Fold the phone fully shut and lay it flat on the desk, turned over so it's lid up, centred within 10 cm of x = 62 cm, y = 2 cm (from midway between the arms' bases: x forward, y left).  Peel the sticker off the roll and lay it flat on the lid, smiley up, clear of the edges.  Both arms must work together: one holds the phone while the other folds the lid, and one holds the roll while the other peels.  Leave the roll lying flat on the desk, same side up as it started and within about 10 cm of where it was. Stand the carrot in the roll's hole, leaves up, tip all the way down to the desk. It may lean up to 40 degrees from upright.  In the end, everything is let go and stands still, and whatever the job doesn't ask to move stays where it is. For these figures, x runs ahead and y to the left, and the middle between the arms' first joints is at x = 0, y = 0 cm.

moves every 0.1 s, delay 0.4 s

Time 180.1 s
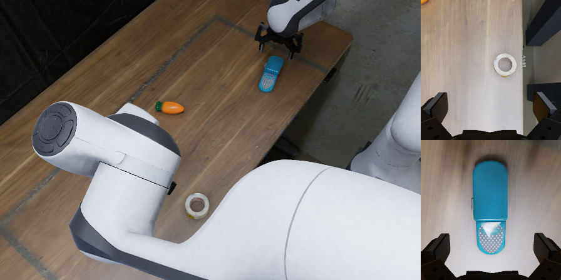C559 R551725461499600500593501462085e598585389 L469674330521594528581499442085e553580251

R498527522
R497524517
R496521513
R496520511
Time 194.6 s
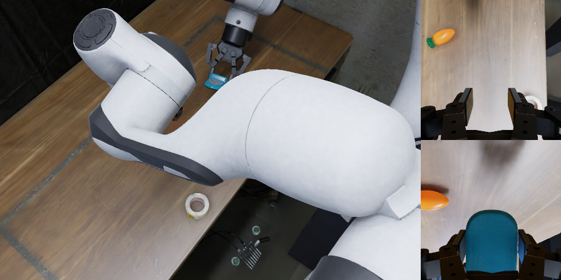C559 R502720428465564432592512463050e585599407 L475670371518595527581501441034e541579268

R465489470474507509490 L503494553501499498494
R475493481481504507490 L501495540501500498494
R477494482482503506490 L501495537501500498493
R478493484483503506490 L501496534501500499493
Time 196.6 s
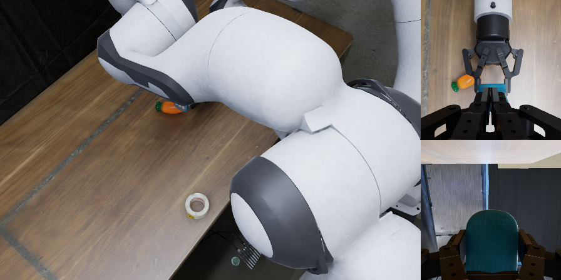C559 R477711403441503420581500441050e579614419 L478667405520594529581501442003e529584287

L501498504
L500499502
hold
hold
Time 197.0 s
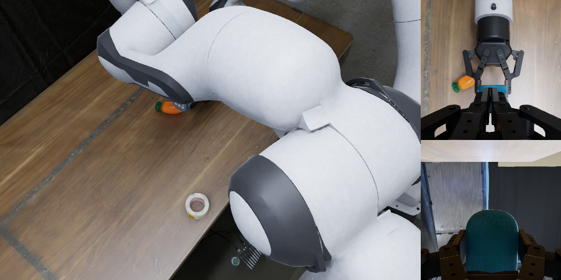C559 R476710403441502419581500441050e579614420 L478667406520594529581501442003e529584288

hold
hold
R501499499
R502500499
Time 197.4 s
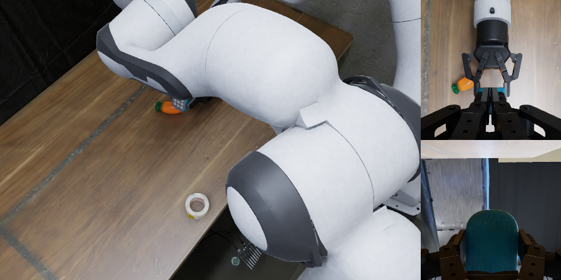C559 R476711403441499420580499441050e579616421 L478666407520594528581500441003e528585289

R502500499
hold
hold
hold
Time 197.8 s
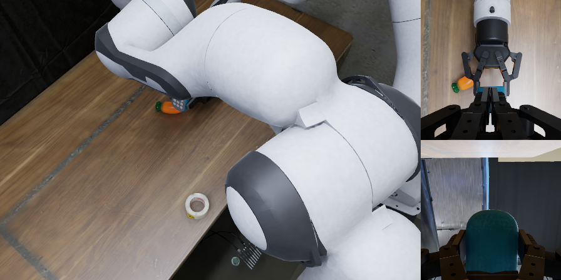C559 R476711403441500419581499441050e579616421 L478666406520594528581500442003e528585289

hold
L502514501
L503529502501500499497
L503540503502500499497
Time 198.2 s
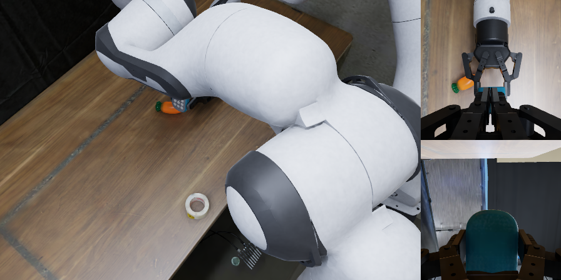C559 R476711403441500419581499441050e579616421 L478667406520594528581500441003e528585290

L497543497507500496500
L492539491511500494500
L485529480515499491500
L478519472518499489499
L477516469521499488499
L479516469522499488499
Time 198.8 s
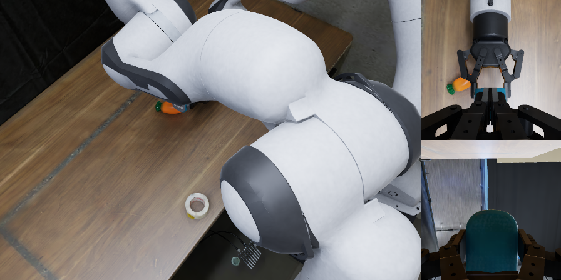C559 R476711403441500419581499441050e579616421 L479677406524592530581498441001e526586291

L485520472522499487499
L490523476522499487499
L493528483522500487499
L495532488522500486499
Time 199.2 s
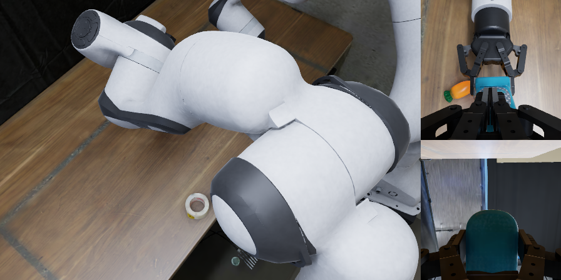C559 R476710403441500419581499441050e579616421 L471684399535582546581498441001e523586290

L498535495522499486499
L499536501522499486499
L499526503516499490499
L501522507515499491499
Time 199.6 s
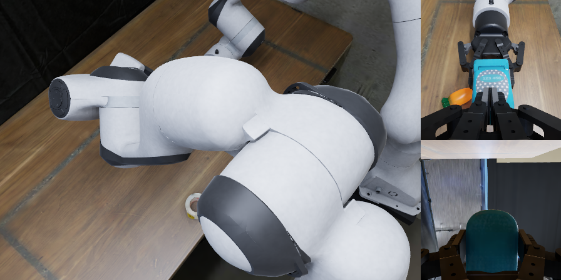C559 R476710403442500419581499442050e579616421 L469691393546565561581498441001e517588289

L502515512515498492499
L502512515516498492499
L499509512512498494499
L499508512511498495499
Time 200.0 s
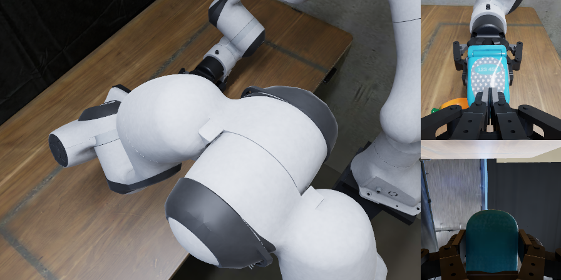C559 R476710403442500419581499442050e579616421 L470701392554547570580497441001e508593293

L498505512510498495499
L498503512511498496499
L498503512510498496499
L498504512510497496499
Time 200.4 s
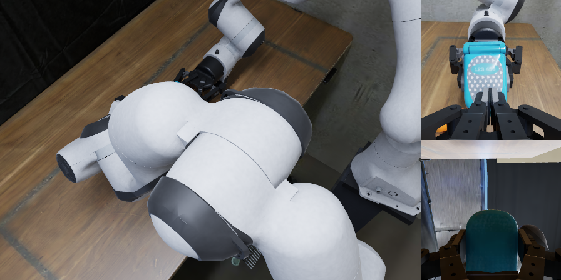C559 R476710403442500419581499442050e579616421 L472704394556538574580497440001e504597295

L498504512510497495499
L498503511509497496499
L496501508508497497499
L495500506506497498499
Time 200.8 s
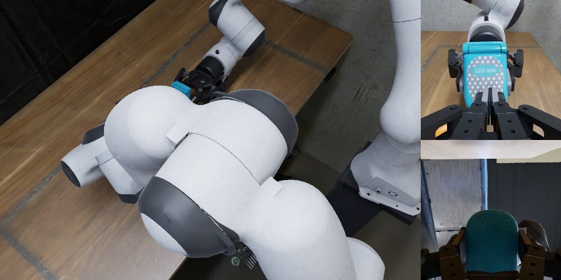C559 R476710403442500419581499442050e579616421 L473706396558531575580498440001e501600297

L494498505505497499499
L494497504505497500499
L494497504504497500499
L494497504504497499499
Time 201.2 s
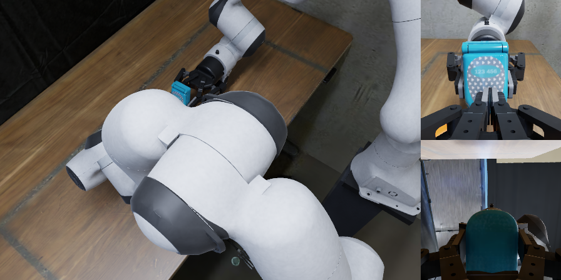C559 R476711403442500419581499442050e579616421 L475707398559526577580497440001e499602298

L495499503503498499499
L496500502
L498501501
hold
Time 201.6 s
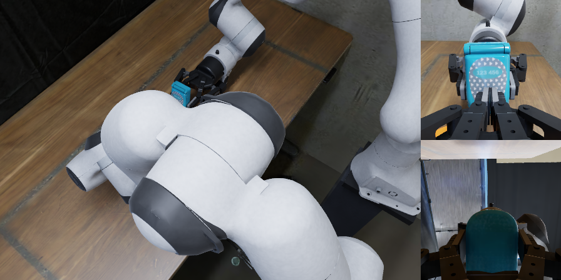C559 R476711403442500419581499442050e579616421 L474707399558524578580498441001e498602298

hold
hold
hold
hold
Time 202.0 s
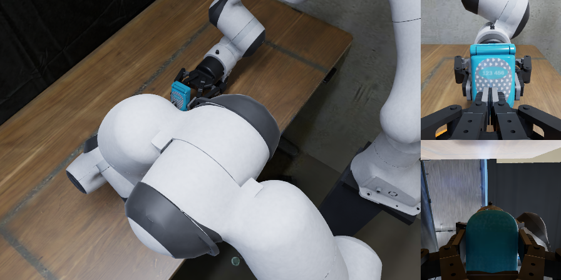C559 R476711403441500419581499441050e579616421 L473707399557522579581499442001e497603297

hold
L502500501
L504501503
L503501503
L503501503
L502501502
L502501502
L502501502
L502501502
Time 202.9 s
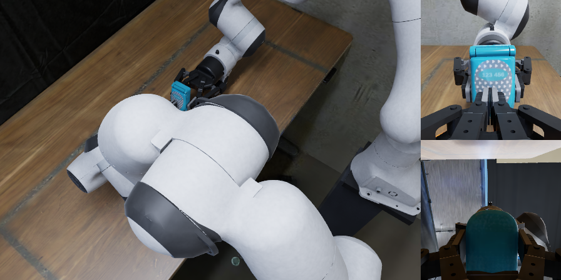C559 R476711403441500419581499441050e579616421 L473707400557522579581499441001e497603297

L502501502
L502501502
L502502502
L502502502
L502501501
L502501501
R499499498
R499499498
R499499498
R499499498 L499496497500500500516
R499499498 L496492494500500500516
R499499498 L497489495500500499529
R499499499 L498487495500500499520
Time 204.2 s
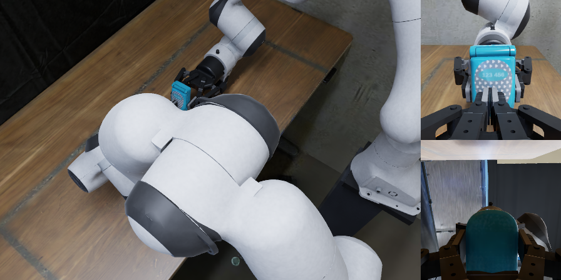C559 R477711403441501419581499441050e579616421 L473707400557522579581499442001e497603297

L499485496500500499528
L500483497500500499519
L501482497500500499532
L502481498500500499526
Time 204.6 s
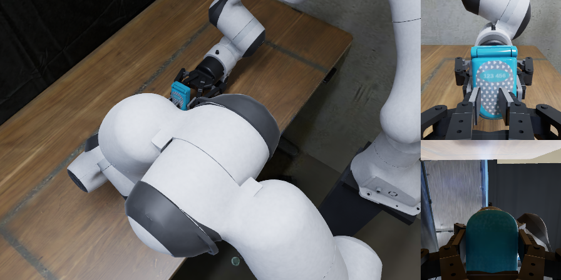C559 R476711403441501419581499441050e579616421 L473707400557522579581499442030e497603297

R501500503 L501482497500500499533
R501500503 L500483497500499499524
R501500503 L501487499500499498515
R501500503 L503490501500499498506
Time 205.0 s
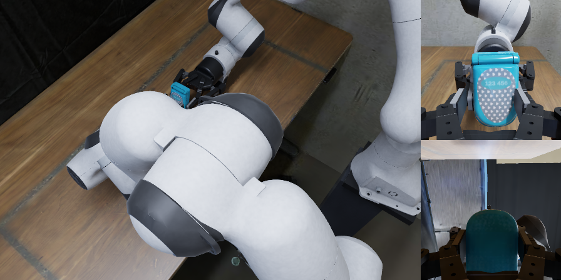C559 R476710402442501419581499442050e579616421 L474704401557522579581500441058e498602297

R501500503 L503493501
R501500503 L502495501
R501500502 L501496501
L500498501
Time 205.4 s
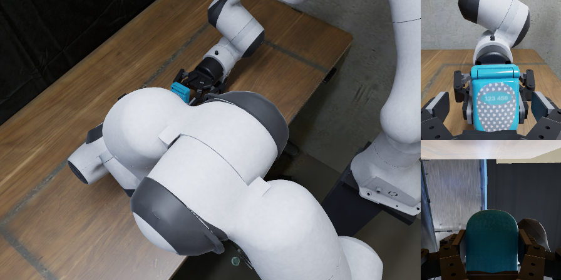C559 R476710402442501419581499442050e579616421 L475702403558521579580500441082e499601298

L499499501
L498499500
L496499498
L494499496
